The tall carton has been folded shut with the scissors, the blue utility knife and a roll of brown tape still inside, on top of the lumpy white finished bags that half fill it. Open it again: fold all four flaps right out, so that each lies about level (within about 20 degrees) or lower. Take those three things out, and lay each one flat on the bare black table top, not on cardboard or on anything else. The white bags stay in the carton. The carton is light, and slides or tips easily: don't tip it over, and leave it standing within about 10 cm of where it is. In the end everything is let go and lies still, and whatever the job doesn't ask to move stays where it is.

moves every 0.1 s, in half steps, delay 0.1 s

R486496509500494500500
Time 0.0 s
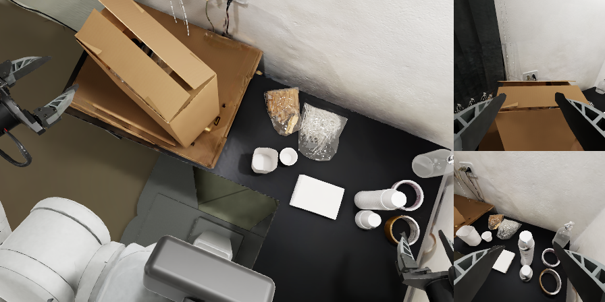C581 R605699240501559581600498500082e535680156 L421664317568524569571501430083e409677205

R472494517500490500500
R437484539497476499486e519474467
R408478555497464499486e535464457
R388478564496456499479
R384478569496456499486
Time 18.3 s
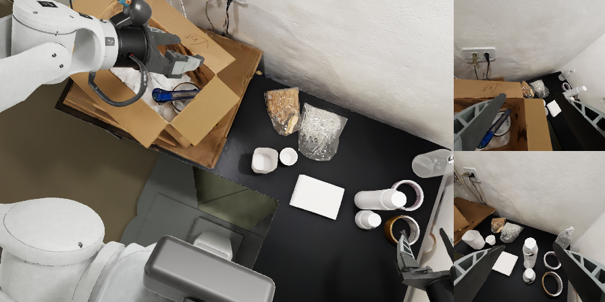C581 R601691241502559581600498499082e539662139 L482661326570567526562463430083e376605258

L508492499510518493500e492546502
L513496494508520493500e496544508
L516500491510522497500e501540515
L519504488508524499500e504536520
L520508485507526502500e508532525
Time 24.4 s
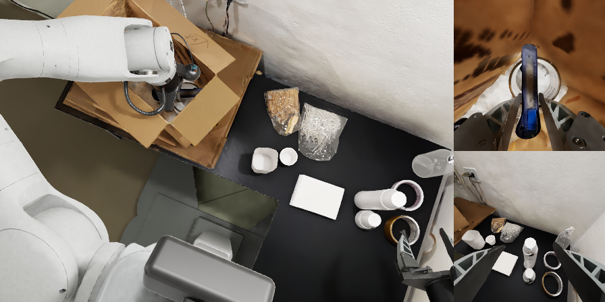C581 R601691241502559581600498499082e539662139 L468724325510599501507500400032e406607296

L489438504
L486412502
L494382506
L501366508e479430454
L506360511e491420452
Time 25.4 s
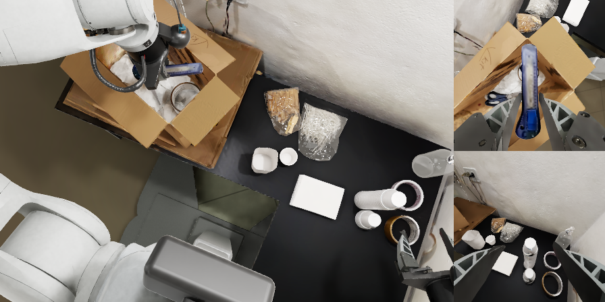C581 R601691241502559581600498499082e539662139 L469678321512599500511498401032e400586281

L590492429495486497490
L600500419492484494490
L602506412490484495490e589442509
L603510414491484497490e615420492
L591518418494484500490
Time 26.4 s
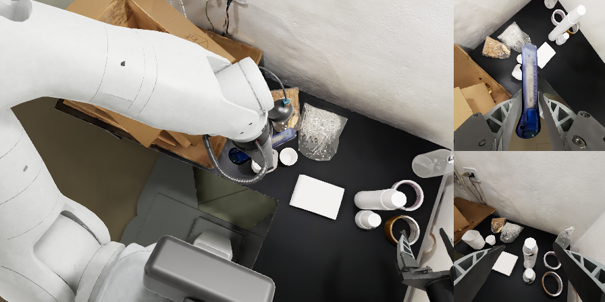C581 R601691241502559581600498499082e539662139 L519684280524597491541482411032e444569283

L564578406492494501490
L560582405492494501490
L555586402492496501490e593584535
L553588403492496501490e584604540
L553590397487496500490
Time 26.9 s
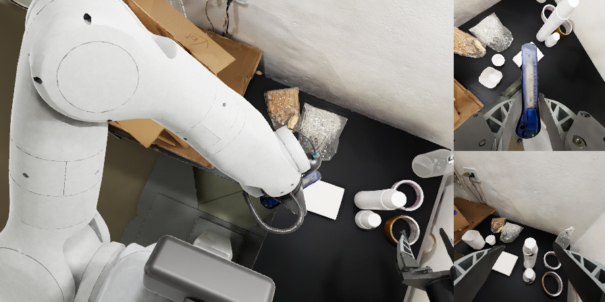C581 R601691241502559581600498499082e539662139 L536703259526596488547477415032e470581287

L553590399487496500490
L552590401490496501490e578622502
L552590401492496501490e566634497
L554588394487494500490
L552588395489496499490
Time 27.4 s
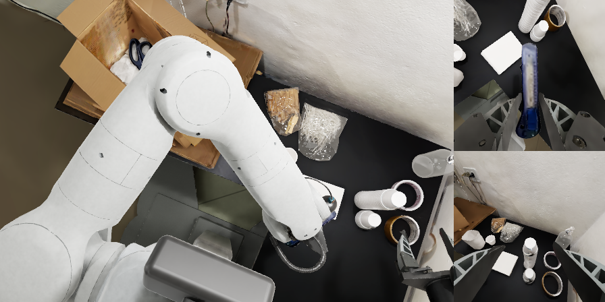C581 R601691241502559581600498499082e539662139 L550725237528594483551470419032e489609288

L553590403492496501490e547628456
L551590404492496501490e533636452
L543592411490492501490
L533598420492496501490
L519604448494498500490e481634447
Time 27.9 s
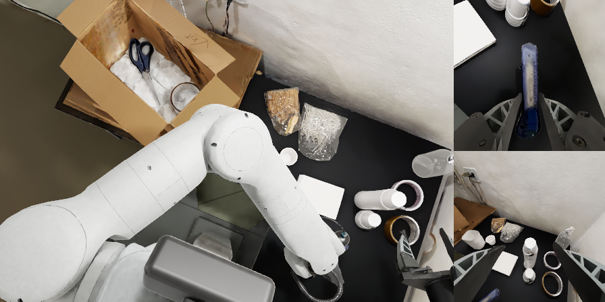C581 R601691241502559581600498499082e539662139 L564747216530593479553465423032e499638276

L503610465492496502490e473620448
L493598483495496504490
L493582490
L497554490e480552464
L497534490e479542475
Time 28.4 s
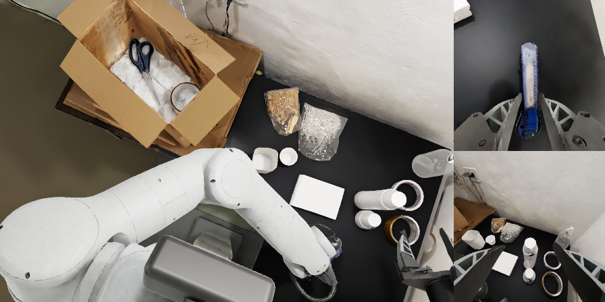C581 R601691241502559581600498499082e539662139 L566770212531592477554463424032e495661265

L498514492499498503517
L497506499499498503517
L499500498500500500515
hold
hold
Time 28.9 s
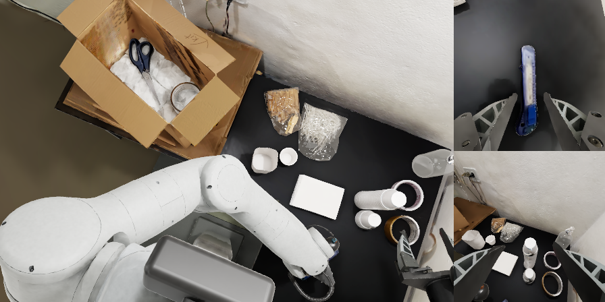C581 R601691241502559581600498499082e539662139 L566773211530592477554463425048e493665262

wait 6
L498486501
L498470501
L500428506
L497398509e475480561
L488380529501510497500e465470579
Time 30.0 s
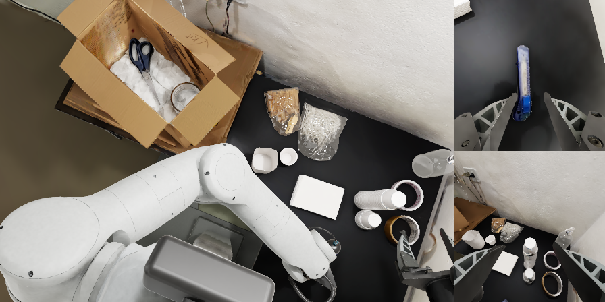C581 R601691241502559581600498499082e539662139 L565763210529593477554464424048e492661269

L474378544499518498500
L463390575505530496500
L456402592506536494500
L449410603506538494500e440416587
L449410603509540495500
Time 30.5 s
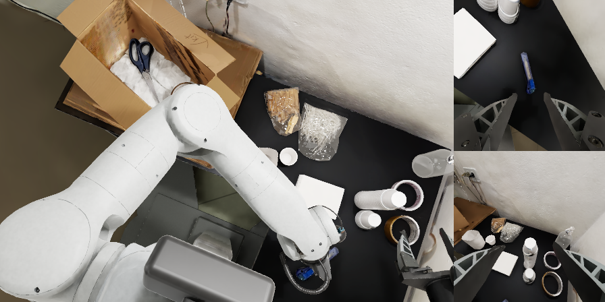C581 R601691241502559581600498499082e539662139 L554736223525593472533464413048e482647289

L449410603509540495500
L449410603508540493500
L450410605508538493500
L449410601508538493500
L448410599506540494500e427406521
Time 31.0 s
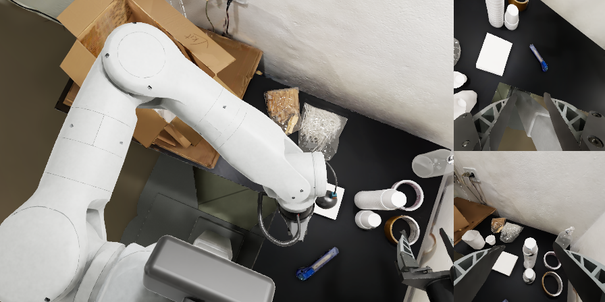C581 R601691241502559581600498499082e539662139 L540715247517594469495469405048e464626303

L448412599507538496500e428408513
L442416607511538496505
L440416601509538495505
L427424606511540496500e438386476
L419426612511542496500e440374463
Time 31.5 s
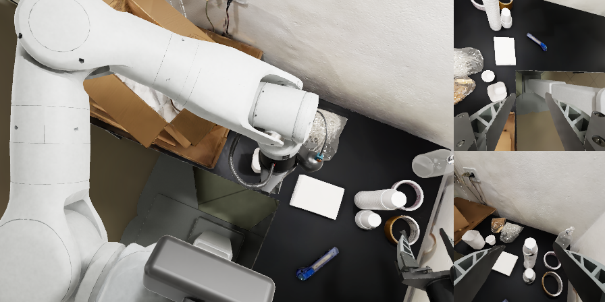C581 R601691241502559581600498499082e539662139 L526695268509594468460474412052e446606305

L407434621516542497500e436394460
L410444617516538497500
L407460604513536496500
L405470602511534496500
L399482596511530496500
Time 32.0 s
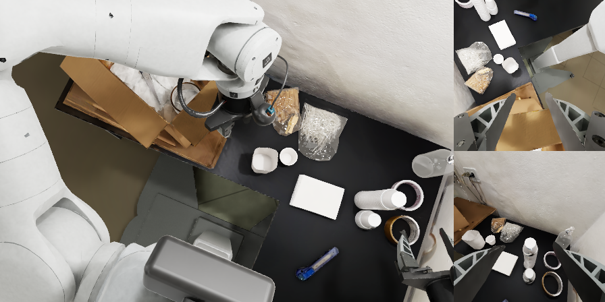C581 R601691241502559581600498499082e539662139 L503682294501597475427484433052e430587297

L398488594511530496500
L394496589510530497500
L395502591511528496500
L394504587511526494500
L393502585511526494500
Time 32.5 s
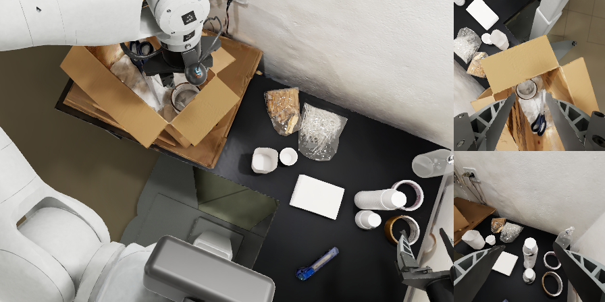C581 R601691241502559581600498499082e539662139 L476681317498599485409492458052e413589292

L392504588511528494500e450510474
L394504587509528495500e458510476
L399502583510524497500
L409502576511522496500
L435502553507516496500
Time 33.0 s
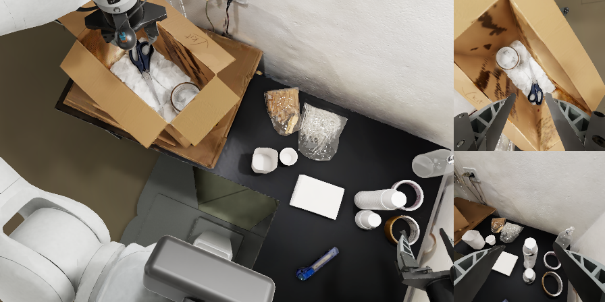C581 R601691241502559581600498499082e539662139 L450683339499600494401498485052e401593287

L459502534503508497500
L482502516
L496500506
hold
hold
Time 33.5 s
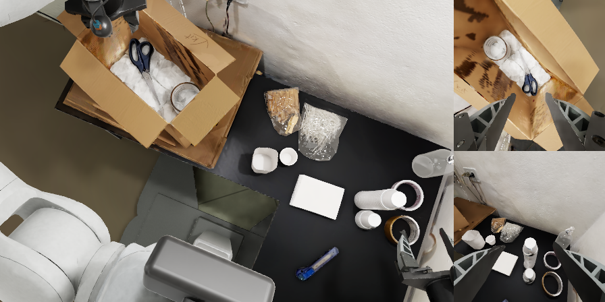C581 R601691241502559581600498499082e539662139 L443683344500600497400500491052e398597286

L501516502
L500532500
L499576496
L503608495496500499500
L498630488494500500500
L498634492
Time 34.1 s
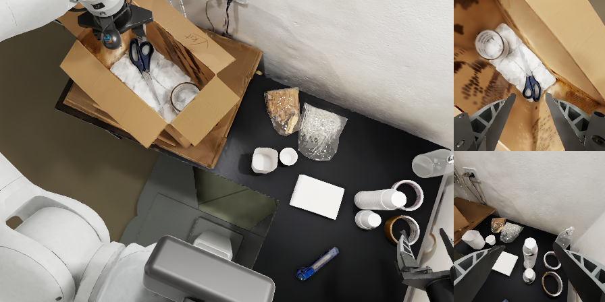C581 R601691241502559581600498499082e539662139 L443703345502600497400501491052e400603290

L497630490
L496622493
L496588495
L496560495
L500526500
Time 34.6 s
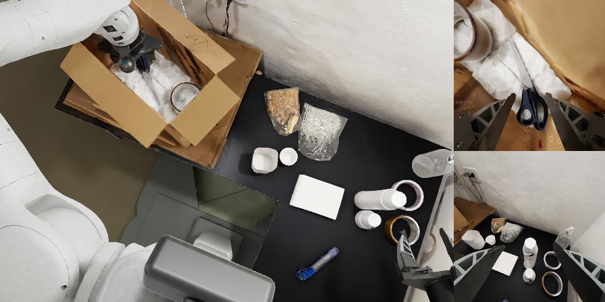C581 R601691241502559581600498499082e539662139 L443727344501600495400501491052e406611296

L500508500
hold
hold
hold
hold
hold
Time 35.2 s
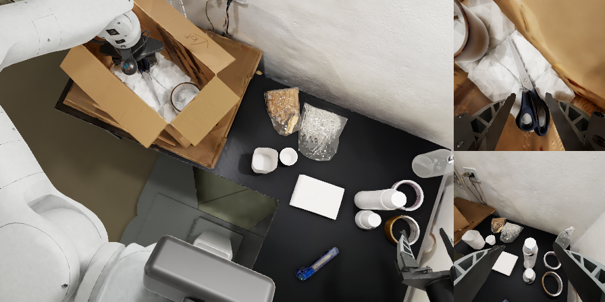C581 R601691241502559581600498499082e539662139 L443729344501600495400501491052e407613298

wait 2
L498518501
L497536503
L497542499
L499538496
L499522496498500501460
L499508496498500501460
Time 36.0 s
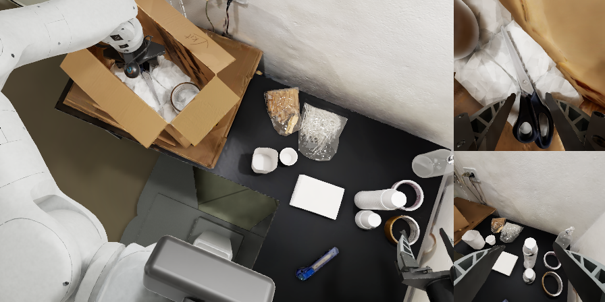C581 R601691241502559581600498499082e539662139 L443736345501600496400500491046e410616299

L502500499500500500462
L502500499500500500471
L501500497500500500471
L501500497498500501471
hold
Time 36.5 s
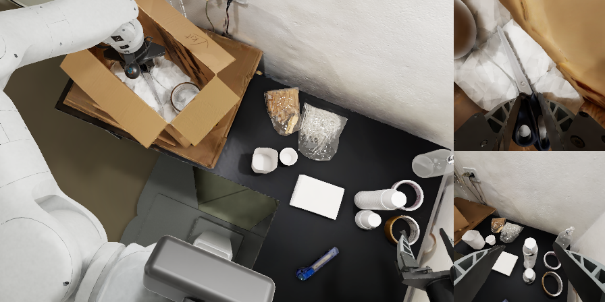C581 R601691241502559581600498499082e539662139 L443736344501600495400500491030e410616300

hold
hold
hold
L503486497
L506470494
L508436493
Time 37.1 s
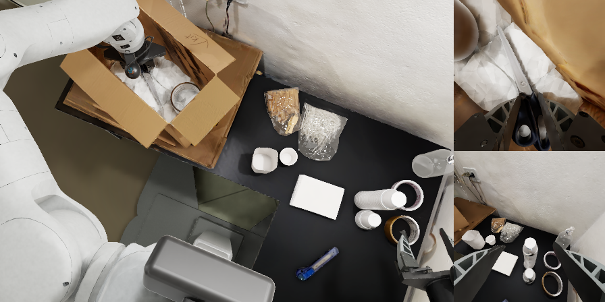C581 R601691241502559581600498499082e539662139 L443735344500600495400499491030e410615299

L508410493
L508382499
L506366504
L505358509
L504358507
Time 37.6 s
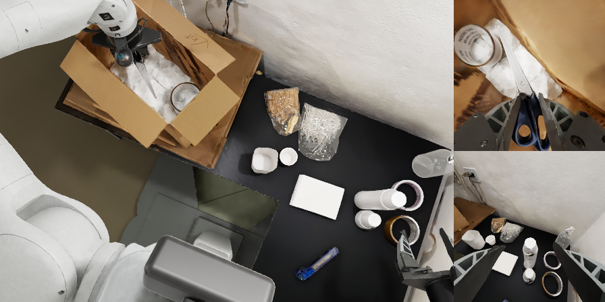C581 R601691241502559581600498499082e539662139 L444709341499600493400499491030e402605293

L506364504
L508368504
L522398491
L536426480504502499490
L563460454502506499490
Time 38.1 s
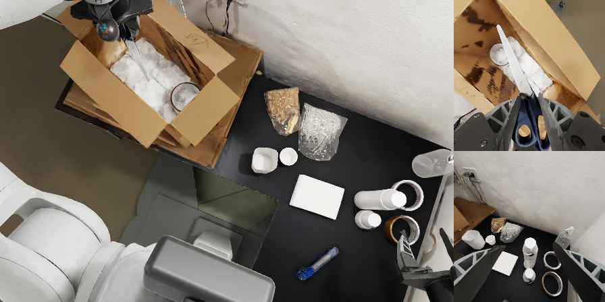C581 R601691241502559581600498499082e539662139 L447680340500600494400500491030e399594286

L585480439502506499490e528454497
L601494421500508500490e542450501
L598496420501508502490
L603498416501508502490
L605498416501508502490
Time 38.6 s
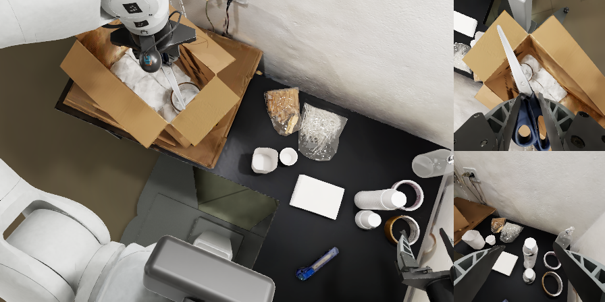C581 R601691241502559581600498499082e539662139 L470676322501600495400500494030e407585286

L604502414500508500490
L604504414500508500490
L599512411501510502490
L598518407501510502490
L591530403500510500490
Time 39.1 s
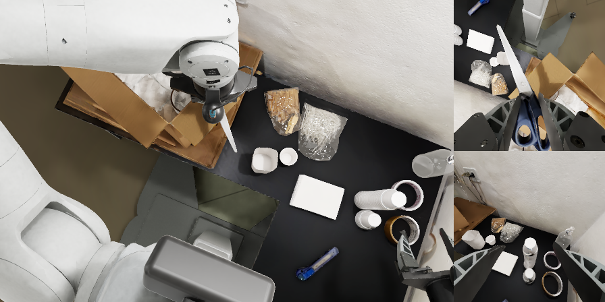C581 R601691241502559581600498499082e539662139 L497677301501600495400501499030e427577289

L586538401500510500490
L574552396499510503490
L567560396499510503490
L557572396498510501490
L550578395498512501490
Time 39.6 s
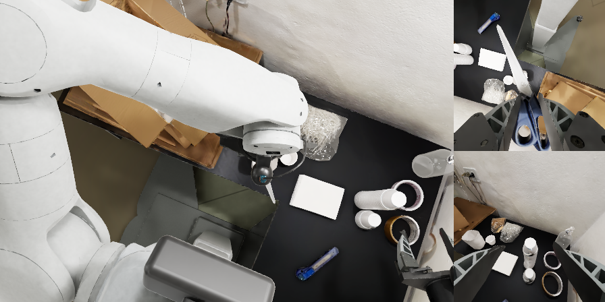C581 R601691241502559581600498499082e539662139 L517688277501600496400502505030e452578292

L535586394498512501490
L532592397498510501490
L526596397498510501490
L526596397498510501490
L524594398496510501490
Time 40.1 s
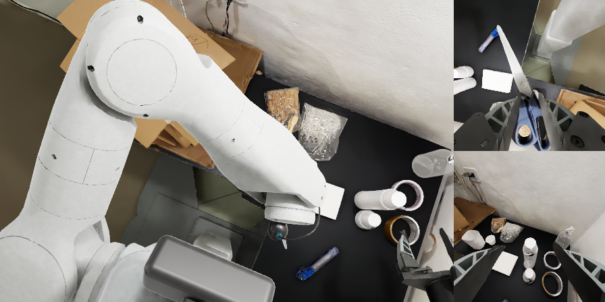C581 R601691241502559581600498499082e539662139 L527710252502600496401503513030e478592290

L524596400498510501490e584604473
L524598400498510501490e576614467
L522598392496508501490
L523598396498508501490
L524596398498510501490e530652457
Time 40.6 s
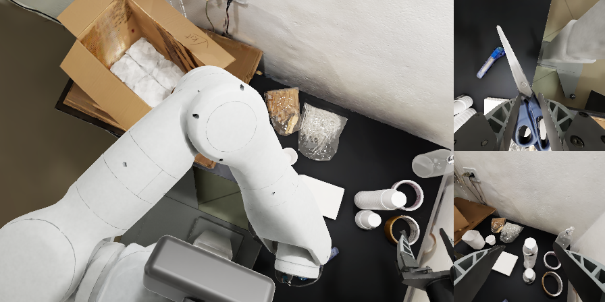C581 R601691241502559581600498499082e539662139 L535734228502600495402503520030e496617281

L520598412498508501490e498678467
L509604411492502502490
L499608439495500504490
L494610462e475610449
L492596482
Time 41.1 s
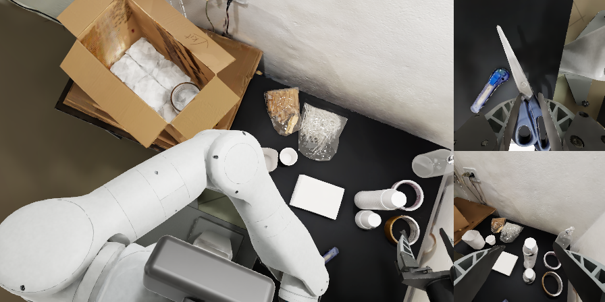C581 R601691241502559581600498499082e539662139 L540759213503600495404504526030e498651270

L490582489
L496554495
L496534495e476540485
L499516496499500498518e481528494
L494508496498498501518
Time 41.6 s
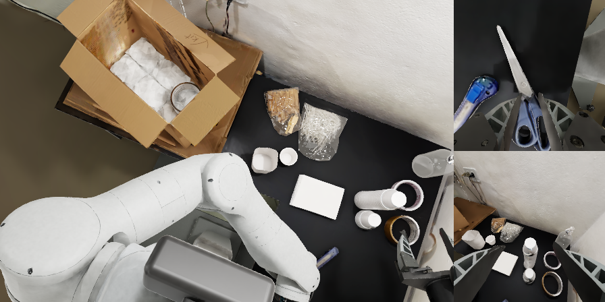C581 R601691241502559581600498499082e539662139 L539774211503600495404504526030e493664263

L499500498500500500515
hold
hold
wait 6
L500484500
L498468501
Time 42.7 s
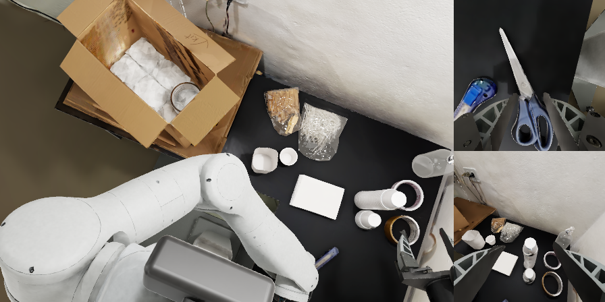C581 R601691241502559581600498499082e539662139 L539774211502600495403504526046e492664264

L499428504
L497396509e491468556
L495378531e479458572
L491376549496498499500
L487386582
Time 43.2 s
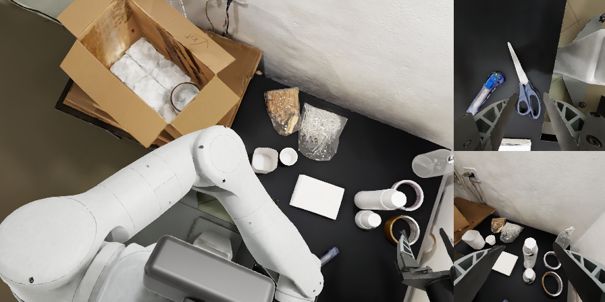C581 R601691241502559581600498499082e539662139 L536752213501600494403503526046e490657275

L481396599
L478402608500496500496
L478402608
L479402610500496500495
L478402606
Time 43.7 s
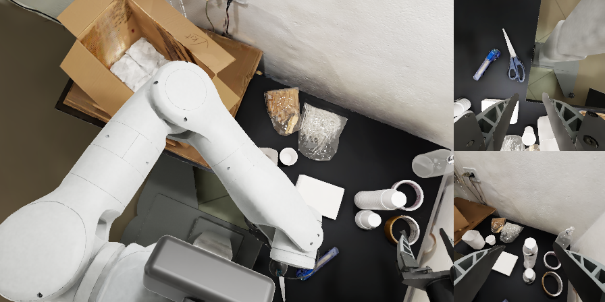C581 R601691241502559581600498499082e539662139 L529726236499600492403502525042e477639295

L480402607
L478402606499496498500e420402539
L476404609e418398526
L476404615504496499500
L465410612502496499494
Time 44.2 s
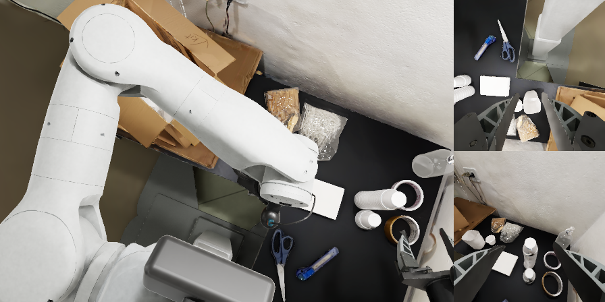C581 R601691241502559581600498499082e539662139 L522703261498599490403500524041e457618305

L458414610499496498494
L446426612499494498495e402424490
L438436613e405422480
L422450616502496499500
L411462609
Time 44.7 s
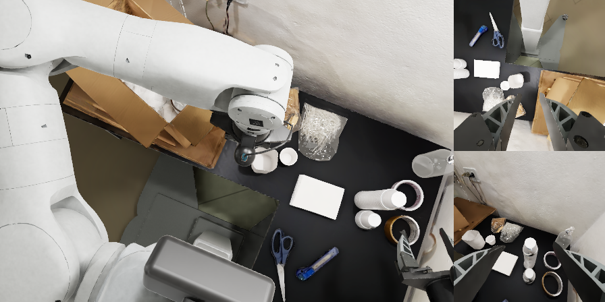C581 R601691241502559581600498499082e539662139 L508685287498599488403500523034e433604304

L402480599496496501500e406478469
L396492595e415476464
L392498594498498501500
L390504588
L396508580497498499500
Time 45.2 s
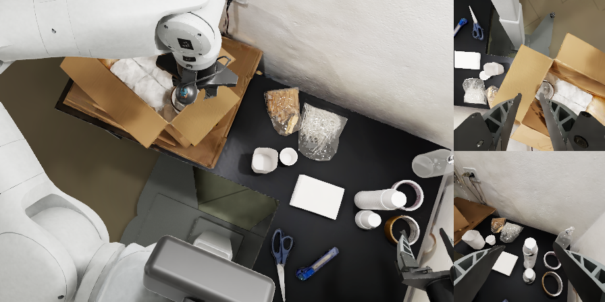C581 R601691241502559581600498499082e539662139 L482682311496599486403499525034e412601297

L402508574496498499500e457490472
L429506554e481476479
L453498538
L483496518
L494498506
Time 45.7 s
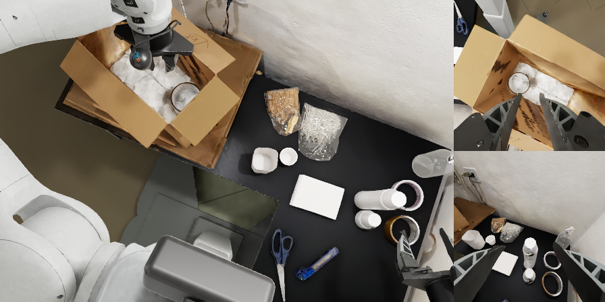C581 R601691241502559581600498499082e539662139 L464684324496599483403500524034e404601292

hold
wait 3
L500512500
L500526500
L501558497
L501584497e518514515
